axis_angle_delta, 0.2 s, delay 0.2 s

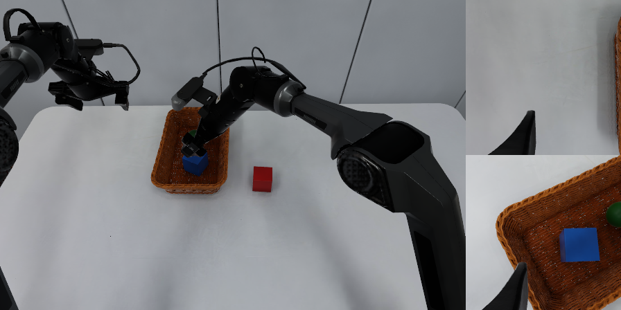R 435 76 170, 26 50 -82, 88 -47 -1, 99. L 492 295 222, 39 1 -92, -1 -100 -1, 99. Camera -89 0 690, 67 0 -75, -1 -100 -1

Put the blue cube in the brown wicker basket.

right position: -0.4 -0.5 -0.2; rotation: -0.73 0.69 -0.07 1.5; gripper: 10.0
left position: 0.0 0.0 0.0; rotation: 0.94 -0.32 -0.11 0.1; gripper: 10.0
